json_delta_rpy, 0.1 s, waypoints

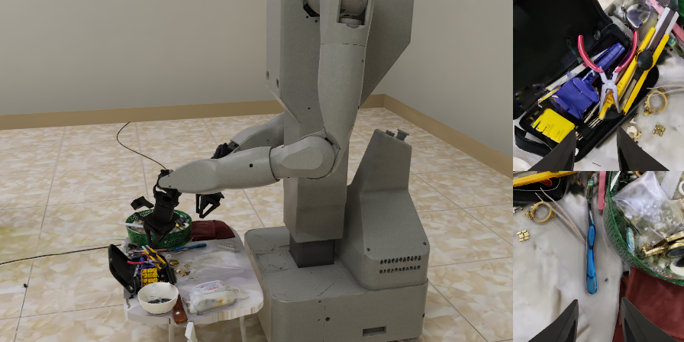R 347 -130 123, 44 5 -90, 12 -99 1, 35. L 507 44 120, 25 -21 -95, -67 -74 -2, 33. Base. Camera 554 1694 937, -20 -92 -34, -98 21 0

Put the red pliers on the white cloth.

{"right": {"position": {"x": -13.6, "y": 13.7, "z": -14.3}}, "left": {"position": {"x": -0.1, "y": -6.3, "z": -10.9}, "rotation": {"roll": -0.5, "pitch": -0.7, "yaw": 1.2}, "grip": 0.36}, "base": {"forward": 0.0, "left": -0.1, "turn_left": 0.0}}
